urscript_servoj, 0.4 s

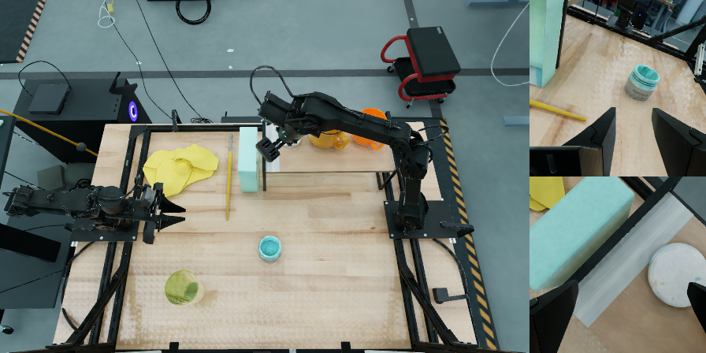R joints -19 110 114 -71 14 25, 186 -53 233, 34 26 -90, 68 -74 4, 80. L joints -7 5 6 -19 -4 -23, -14 229 154, -2 -95 -30, -94 -8 33, 27. Camera -291 -17 1012, 42 1 -91, 0 -100 -1
servoj([-0.3390, 1.9142, 1.9831, -1.2373, 0.2491, 0.4359]) # right
rq_move(0) # right
servoj([-0.1162, 0.0894, 0.1076, -0.3244, -0.0755, -0.4050]) # left
rq_move(169) # left

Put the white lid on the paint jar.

servoj([-0.5320, 2.0328, 2.0996, -1.2767, 0.0313, -0.0631]) # right
rq_move(167) # left
